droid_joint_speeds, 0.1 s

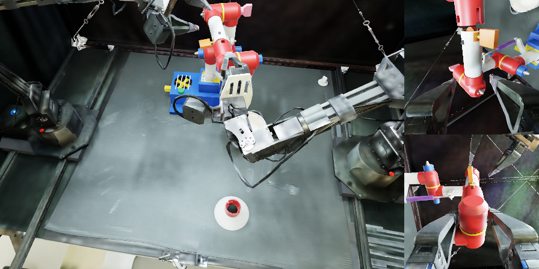R joints 22 11 11 -90 95 25, 51 -38 328, 95 32 3, -2 -3 100, 42. L joints 20 -16 14 1 32 93, 168 42 358, 29 -81 -52, -12 50 -85, 52. Camera -426 -59 777, 53 9 -84, 15 -99 -2

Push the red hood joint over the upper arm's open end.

[0.00, 0.00, 0.00, 0.00, 0.00, 0.00, 1.00, -0.02, 0.10, 0.01, 0.03, -0.15, 0.00, 0.17]
